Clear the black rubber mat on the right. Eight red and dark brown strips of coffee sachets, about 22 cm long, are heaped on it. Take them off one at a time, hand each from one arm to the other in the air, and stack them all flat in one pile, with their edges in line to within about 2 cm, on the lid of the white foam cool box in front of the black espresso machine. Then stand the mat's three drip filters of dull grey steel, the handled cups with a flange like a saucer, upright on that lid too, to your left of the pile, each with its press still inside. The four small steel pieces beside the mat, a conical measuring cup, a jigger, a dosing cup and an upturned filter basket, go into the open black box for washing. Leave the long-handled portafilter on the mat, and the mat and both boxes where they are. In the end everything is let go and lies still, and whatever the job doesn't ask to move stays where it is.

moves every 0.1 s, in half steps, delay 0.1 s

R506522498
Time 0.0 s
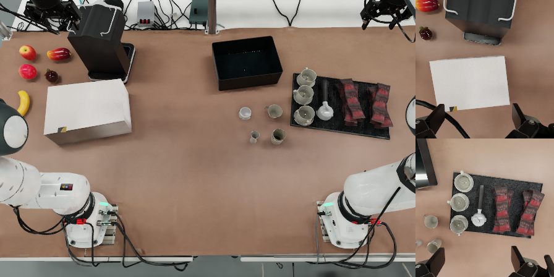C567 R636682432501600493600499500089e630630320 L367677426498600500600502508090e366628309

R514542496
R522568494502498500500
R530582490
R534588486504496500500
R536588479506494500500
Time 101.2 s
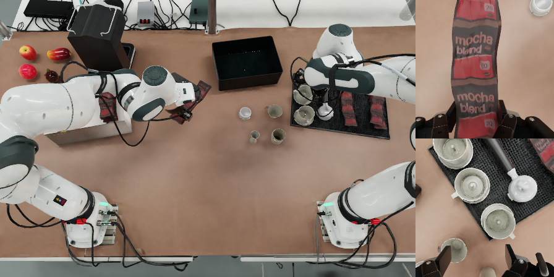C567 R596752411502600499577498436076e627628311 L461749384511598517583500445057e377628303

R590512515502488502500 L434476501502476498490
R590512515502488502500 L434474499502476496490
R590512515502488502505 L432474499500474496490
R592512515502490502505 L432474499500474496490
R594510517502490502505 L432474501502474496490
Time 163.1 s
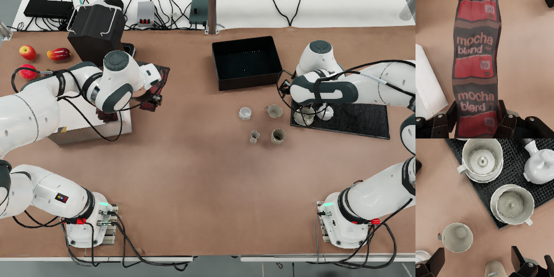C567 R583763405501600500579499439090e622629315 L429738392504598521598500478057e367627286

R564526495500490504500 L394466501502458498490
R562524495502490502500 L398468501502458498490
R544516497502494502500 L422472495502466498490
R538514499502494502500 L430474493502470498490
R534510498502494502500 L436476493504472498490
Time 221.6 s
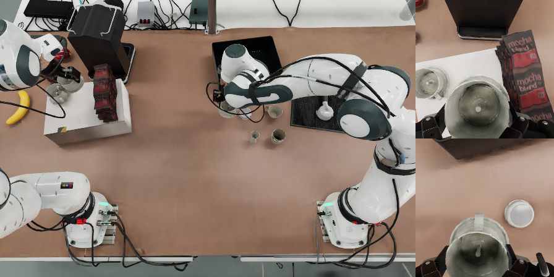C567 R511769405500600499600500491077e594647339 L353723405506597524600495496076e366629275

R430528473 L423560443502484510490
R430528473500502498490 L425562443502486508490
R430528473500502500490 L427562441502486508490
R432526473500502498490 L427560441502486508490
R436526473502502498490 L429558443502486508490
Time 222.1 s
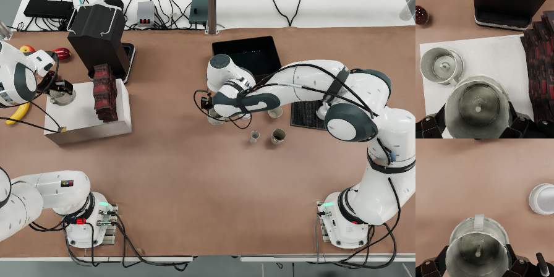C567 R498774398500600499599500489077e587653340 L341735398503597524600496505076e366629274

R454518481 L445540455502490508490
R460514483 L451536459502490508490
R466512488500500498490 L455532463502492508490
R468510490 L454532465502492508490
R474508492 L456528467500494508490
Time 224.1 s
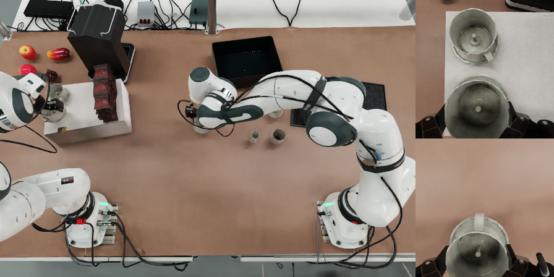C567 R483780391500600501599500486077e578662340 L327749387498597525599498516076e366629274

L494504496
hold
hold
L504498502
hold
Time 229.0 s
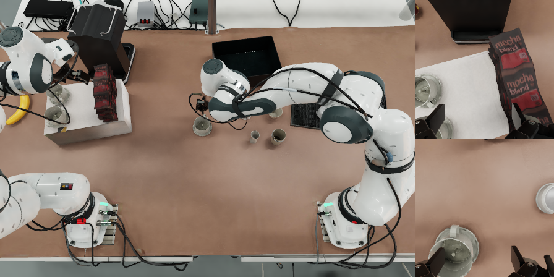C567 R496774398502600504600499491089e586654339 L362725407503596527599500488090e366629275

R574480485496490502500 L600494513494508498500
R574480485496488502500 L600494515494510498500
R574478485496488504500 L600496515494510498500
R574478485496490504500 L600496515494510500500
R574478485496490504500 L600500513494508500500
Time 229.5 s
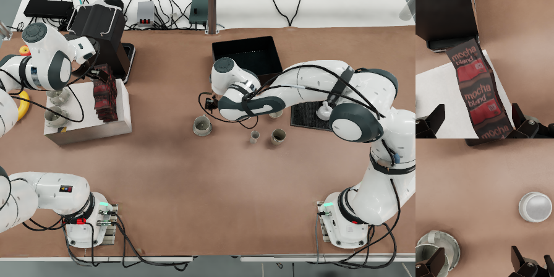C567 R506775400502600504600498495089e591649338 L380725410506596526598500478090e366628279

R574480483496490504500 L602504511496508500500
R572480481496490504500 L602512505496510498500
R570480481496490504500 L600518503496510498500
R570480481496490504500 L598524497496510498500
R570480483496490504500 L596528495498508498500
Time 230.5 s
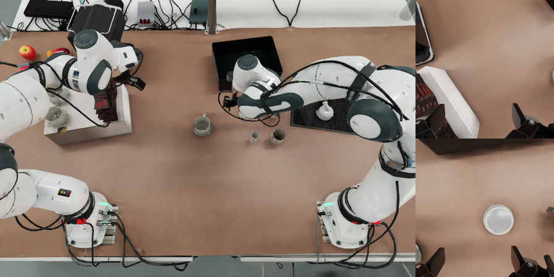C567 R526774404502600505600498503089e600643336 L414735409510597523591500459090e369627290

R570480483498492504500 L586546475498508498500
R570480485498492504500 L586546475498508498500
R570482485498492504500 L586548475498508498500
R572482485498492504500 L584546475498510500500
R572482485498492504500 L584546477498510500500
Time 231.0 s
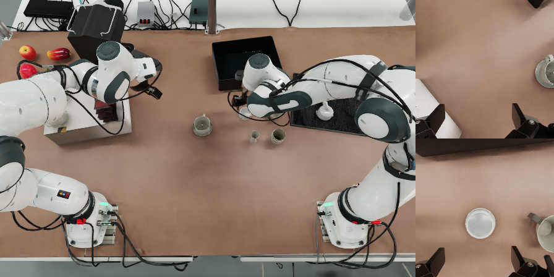C567 R535774406502600506600498507089e604640334 L430743404513597522587500451090e372627297

R572482485498492504500 L584544479498510500500
R570480483498492504500 L586544483500510502500
R570480483498492504500 L586544487500510502500
R570480483498492504500 L588544487500510502500
R570480485498492504500 L590544487500510502500
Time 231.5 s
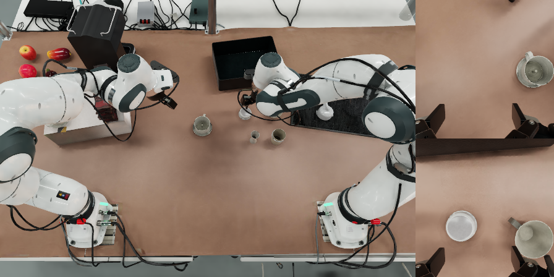C567 R545774408501600507599498510089e608638332 L446752399515597520582499443090e376628305

R570482485498492504500 L590544487500512502500
R570482485498492504500 L590544487500512500500
R568482483498492504500 L590544487498512500500
R568482483498492504500 L590544487498510500500
R566482483500492504500 L588542489500510500500
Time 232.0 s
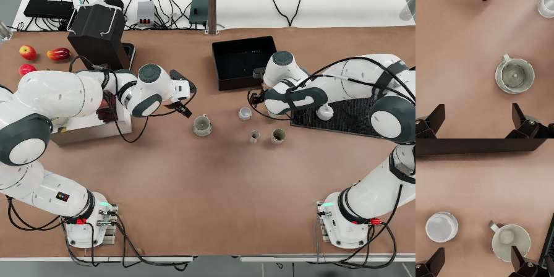C567 R555774410501600507599498514089e611636331 L461760395517597519576499435090e381631316

R552482481500492504500 L568528495500506500500
R548482481500494504500 L562526497500506500500
R542482479498494504500 L552520499500504502500
R540482479498494504500 L550516499502504502500
R538482479498496506500 L542514501
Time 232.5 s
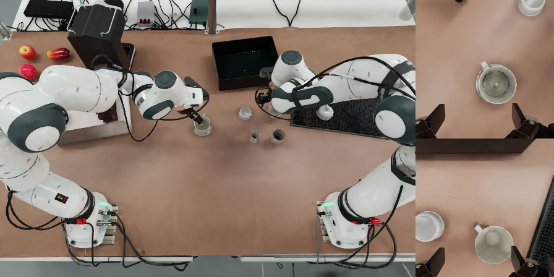C567 R562774411501600508599497517089e613635330 L473767392518597516571498430090e386635324

R534482478498496506500 L536512501502502500500
R530482478498496504500 L530508504
R528482478 L526506506
R526484478 L522504506502500502500
R526484478 L522504506
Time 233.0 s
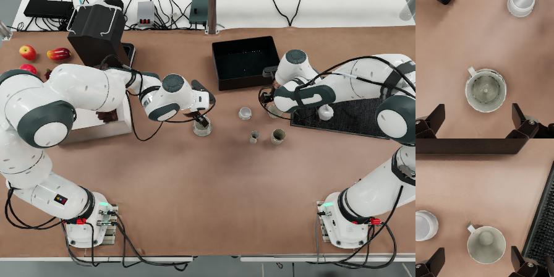C567 R565774412501600507598498518089e614635329 L478770391519597516569498427090e389637328

R526484478 L522504504
R526482478 L522504504502498502500
R522482476 L516500506
R520482476 L510498508
R518482474500496504500 L506494508
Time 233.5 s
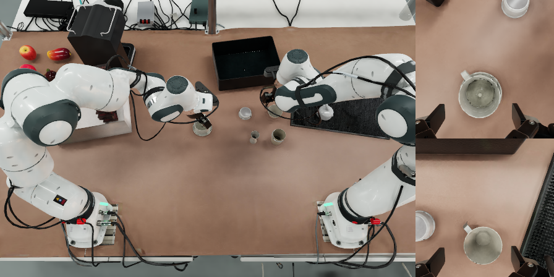C567 R567774412501600507598498518089e615635329 L482772390519597515567498426090e391639329

R518482476500496504500 L502494510
R518482476 L502492508
R516484478 L502492508
R510486484 L502494506
R504490490 L500496504
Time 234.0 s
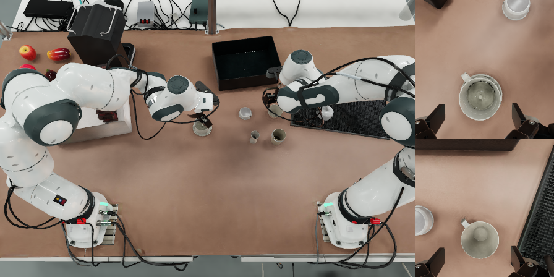C567 R569773410500600507598499519089e616634327 L482771391519597516568499427090e391639330

R498496496
R494502500
R492504504
R494506504
R496506506
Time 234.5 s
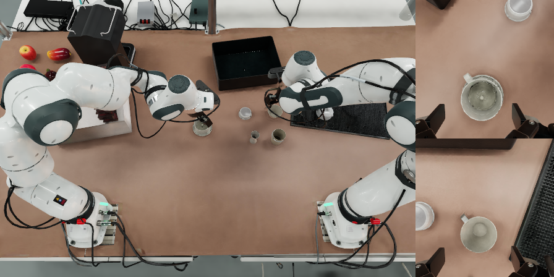C567 R569771409499600508598499520089e617632324 L482771391518597517569500428090e391639330

R496506506
R496506506
R496506506
R496506506
R496506506
R494526508 L502518500
R494544510 L504538502
R494566512 L508560504
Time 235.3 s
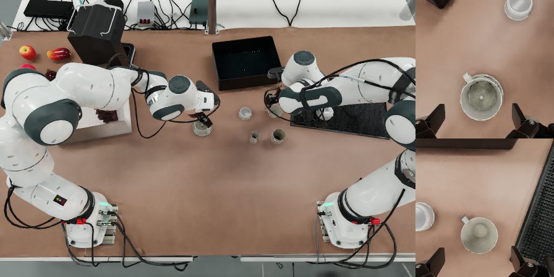C567 R569772409499600508598500520089e616633325 L482772391518597517569500427090e392640330

R494582514 L512578508
R498582514 L514578508
R502576514 L514574508
R506560512 L510556508
R510544510 L508542508
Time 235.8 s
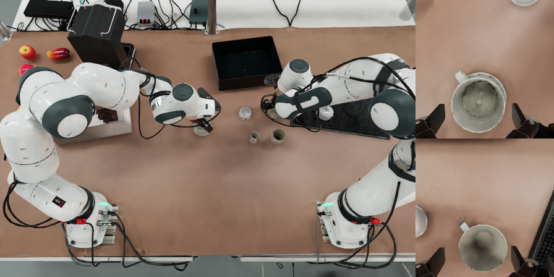C567 R567786409497600506598502520089e613638335 L482785391516597516569500427090e396645336

R510532506 L504528506
R512524504504502496500 L502520504504500494500
R510514502504502496500 L502510504504500494500
R510508502504502494500 L502504504
R510502502504502494500
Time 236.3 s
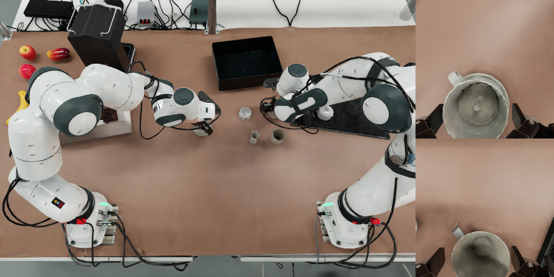C567 R567792410496600506598503520089e611641340 L483790391517597516569500427090e399648339

R510500502504502494500
R510498502504502494493
R510498502504502494493 L496498498
R508496502502500496486 L494498494500500500492
R504494500502500498492 L494496494498500500492
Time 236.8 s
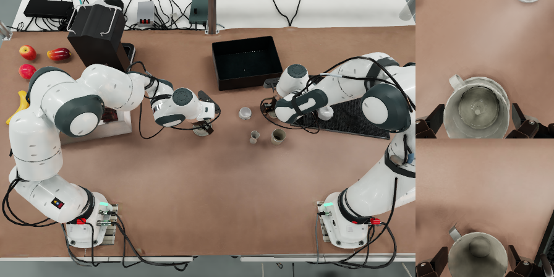C567 R568792410498600507598501520083e611641340 L483790392519597517569499427090e400648339

R502490498500500498486 L494492496500500500485
R502488498500500498492 L496488498500500500493
R502486498500500498485 L496484498500500500485
R502484498500500498490 L496482498500500500491
R502480496500500498460 L496478498500500500460
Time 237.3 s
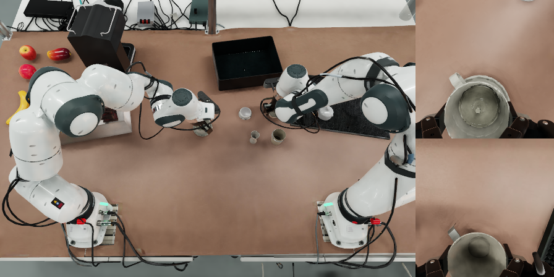C567 R568792410498600507598501520070e611641340 L483791392519597517569499427076e400648339

R502478496500500498460 L496476498500500502460
R504470496500500498460 L494456498500500502460
R504464496 L494440498
R504462494 L492434498
R506460492 L482432500498498502490
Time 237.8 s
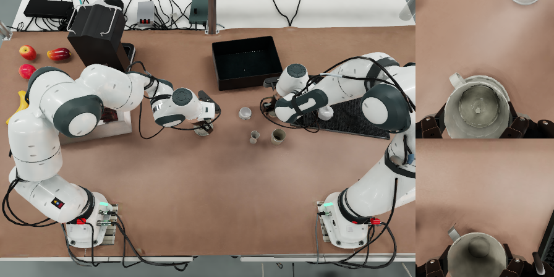C567 R568791411498600508598501520070e611641339 L484788392519597517569499427076e399648338

R506460488 L474440500
R506462488 L468448498496498504490
R506464486 L468456496
R506466486 L470460494
R506466484 L474462494498500504490
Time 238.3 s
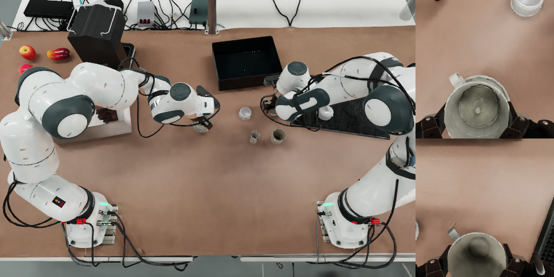C567 R568788412498600508598500520070e612640338 L483781393519596518571499429076e396644336

R506466484 L474462494
R504468484 L476462494
R504470482 L478466494
R504474482 L480472492
R504476482 L482476492
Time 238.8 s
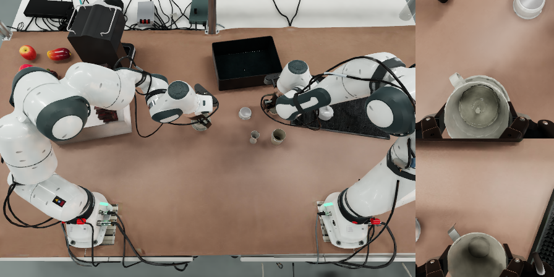C567 R568787412498600509598500520070e612639337 L482779393519596519572499430076e394642334

R504478482 L482480492496502504490
R504478482 L484480492496502504490
R502478484 L484480494
R502484486 L486480496
R502492488 L490484498
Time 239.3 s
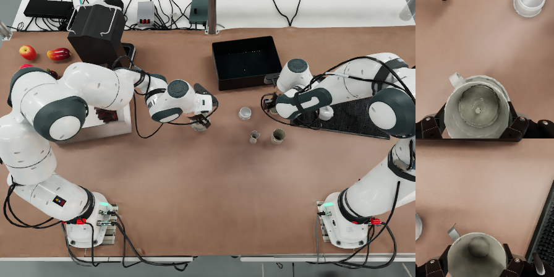C567 R568784411499600508598499520070e613638335 L480777393518597518572499430076e393641333

R504500492 L494490498
R504504498 L498498498
R502506502
R500504506 L504506500
R498504506 L504504502
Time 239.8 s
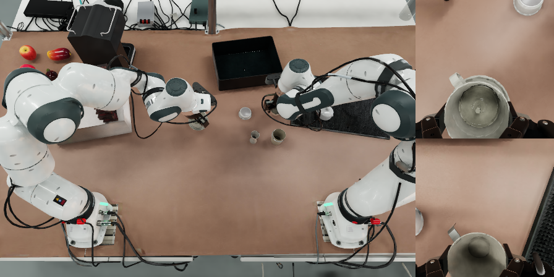C567 R569783409499600507598499519070e614637333 L479775392517597517571500430076e392640331

R496504504 L506504502
R494504504 L506504502
R494504504 L506504502
R496504504 L506504502
R496504506 L506504502
R498504506 L506504502
R496490506 L486488510500494498490
R496476506 L466470516500490498490
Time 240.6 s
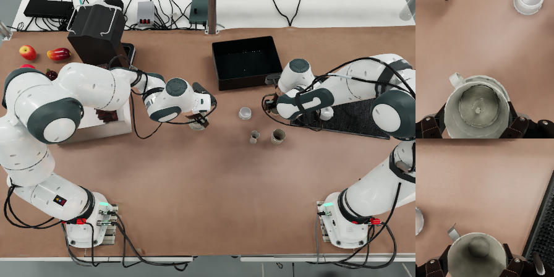C567 R569783409499600507598500520070e614637333 L479775392517597517571500430076e391639331

R498462506 L444454523500484498490
R500450502 L424438525502482500490
R504440498 L410428519502480502490
R506434494 L404426511502480504490
R508432494 L402424507504480504490
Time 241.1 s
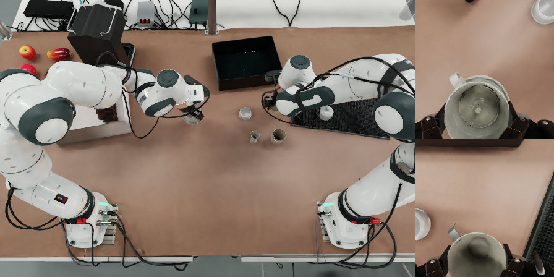C567 R567779411498600508598501520070e614636331 L471770398518597517578497437076e387637328

R508434496 L404426505504480504490
R506438502 L404428507504480504490
R504442508 L406430507502480504490
R502448518 L406432509502480504490
R500454524 L406432511502480504490
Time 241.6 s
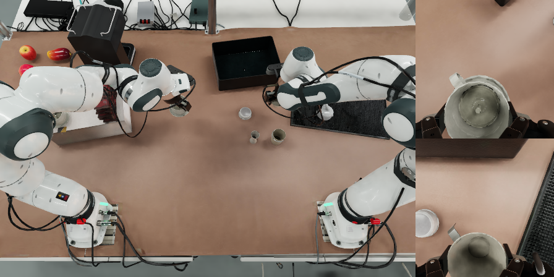C567 R567770413498600508598501520070e616633326 L457758401515597520585498448076e381631316

R498462532 L406432511504480502490
R495468536 L406432513504480502490
R493478540 L404432511502480502490
R491486544496502498490 L404432511502478504490
R491496548 L406430511502478502490
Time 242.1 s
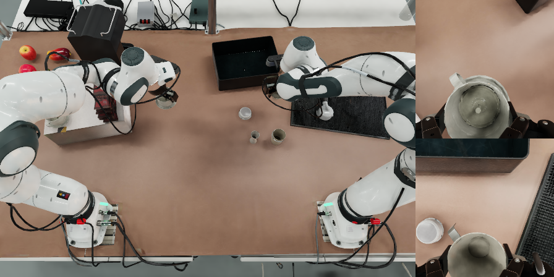C567 R566763419498600509598500520070e617633326 L443748405512597521591498459076e376628306

R489502552 L408430511502478502490
R489504554 L410432511502478502490
R489506556 L408432511502478502490
R489504556 L410432511502478502490
R491504556496502496490 L410432511502478502490
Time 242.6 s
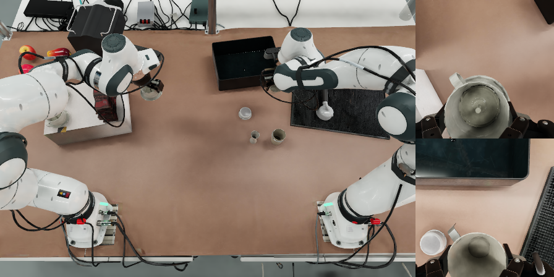C567 R564761426497600509598501520070e615635331 L429737409508597522596499471076e372627297

R493502556 L412432513502478500490
R493502556 L414430515502478500490
R495502558498502496490 L414430515502476500490
R497504558498502494490 L414432515502476500490
R497504560498502494490 L410436511502476500490
